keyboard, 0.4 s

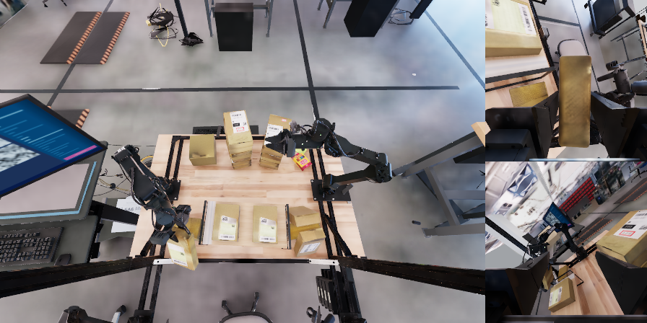R 99 604 370, -99 10 5, 10 64 76, 74. L -260 780 39, 24 76 -60, -32 -52 -79, 41. Camera 1051, -1 90 43, 100 1 0

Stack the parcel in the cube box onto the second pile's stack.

L> d94 r46 w53 k22 q26 j7 x18
